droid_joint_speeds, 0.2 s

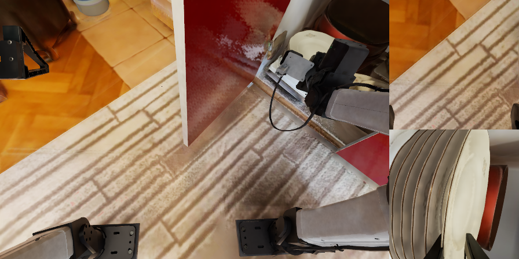R joints -15 97 47 24 10 -85, 445 -383 205, 81 -41 -43, 38 -19 90, 18. L joints 13 77 99 -84 6 11, 275 278 385, 48 0 -88, 2 -100 1, 98. Camera 50 -5 619, 42 -3 -91, -3 -100 2

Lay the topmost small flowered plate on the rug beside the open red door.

[0.00, 0.01, 0.01, 0.01, -0.04, -0.01, 1.00, 0.00, 0.00, 0.00, 0.00, 0.00, 0.00, 0.00]
